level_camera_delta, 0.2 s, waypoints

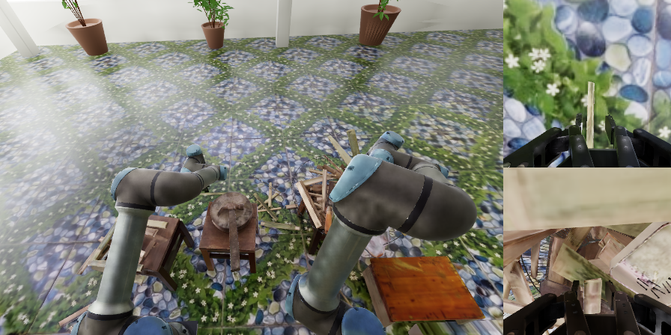R 393 841 630, -35 93 -7, 20 0 -98, 39. L -298 1094 864, 5 100 0, 1 0 100, 36. Camera 1150, -2 73 69, 100 3 0

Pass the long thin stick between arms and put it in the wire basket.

R503485500500500500501 L499518498500500500499
